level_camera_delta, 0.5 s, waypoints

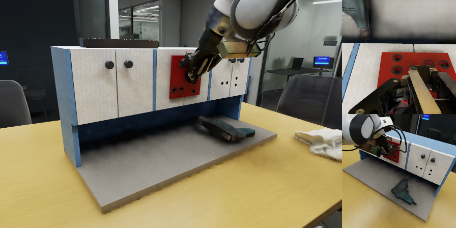R 73 109 703, -33 84 43, -79 0 -61, 21. Camera 360, 1 31 95, 100 -3 0

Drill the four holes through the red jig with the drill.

R498496503500500500517
